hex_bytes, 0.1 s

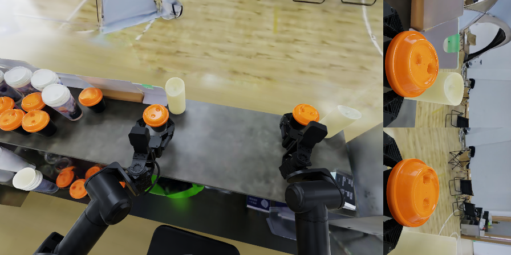R 420 619 380, 46 26 85, 88 1 -47, 72. L -124 600 372, 8 26 96, 100 0 -8, 73. Camera 678, 0 88 48, 100 0 0

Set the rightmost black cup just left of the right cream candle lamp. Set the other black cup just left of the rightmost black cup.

7C480A81B80D80080846880A97885A70F7E8837427
